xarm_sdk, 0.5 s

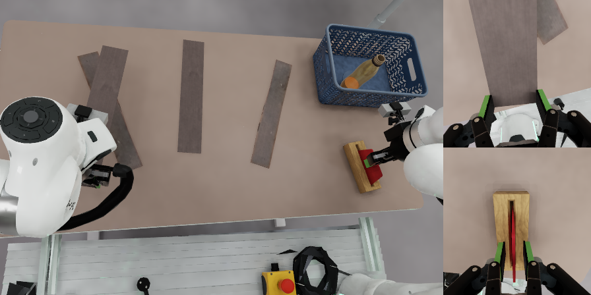R 373 -410 69, 0 -1 -100, 20 -98 1, 30. L 317 355 104, 0 0 -100, -16 -99 0, 64. Camera 146 208 857, 31 -21 -93, -5 -98 20
right.set_servo_cartesian([373.4, -410.4, 69.3, 179.6, 0.1, 11.6])
right.set_gripper_position(291)
left.set_servo_cartesian([316.8, 355.4, 104.0, 179.9, -0.2, -9.1])
left.set_gripper_position(623)

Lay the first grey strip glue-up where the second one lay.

right.set_servo_cartesian([416.9, -359.5, 126.8, 179.1, -0.2, 4.6])
right.set_gripper_position(703)
left.set_servo_cartesian([317.0, 355.4, 104.1, 179.9, -0.2, -9.1])
left.set_gripper_position(237)
